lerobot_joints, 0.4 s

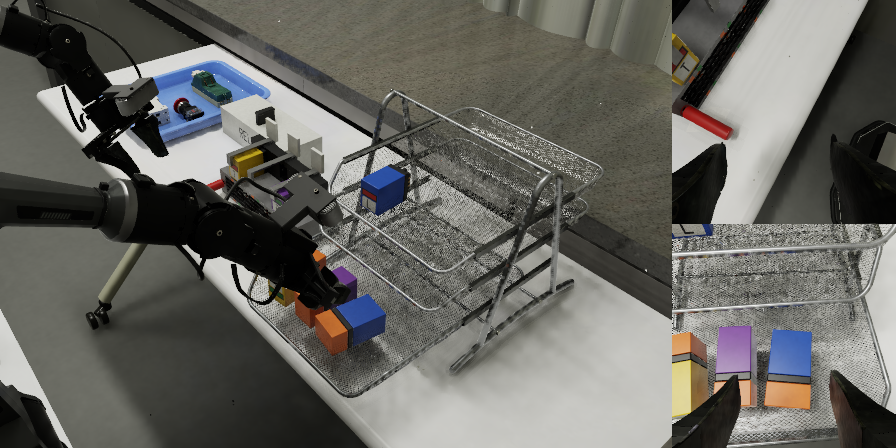R joints 0 79 -46 -1 16 2, 371 -300 153, 69 -3 -72, -3 -100 2, 55. L joints -12 93 -55 -39 40 73, 328 130 123, 31 -46 -83, -86 -51 -4, 69. Camera 4 -789 704, 49 63 -61, 79 -61 1
{"right_j1.pos": 0.0, "right_j2.pos": 78.8, "right_j3.pos": -46.2, "right_j4.pos": -1.3, "right_j5.pos": 15.8, "right_j6.pos": 2.2, "right_grip.pos": 55, "left_j1.pos": -12.4, "left_j2.pos": 92.9, "left_j3.pos": -55.3, "left_j4.pos": -38.9, "left_j5.pos": 39.9, "left_j6.pos": 73.3, "left_grip.pos": 70}

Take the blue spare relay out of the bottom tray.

{"right_j1.pos": -1.1, "right_j2.pos": 84.5, "right_j3.pos": -51.1, "right_j4.pos": -0.1, "right_j5.pos": 23.2, "right_j6.pos": 3.1, "right_grip.pos": 56, "left_j1.pos": -12.6, "left_j2.pos": 95.1, "left_j3.pos": -55.1, "left_j4.pos": -38.6, "left_j5.pos": 40.9, "left_j6.pos": 72.9, "left_grip.pos": 70}
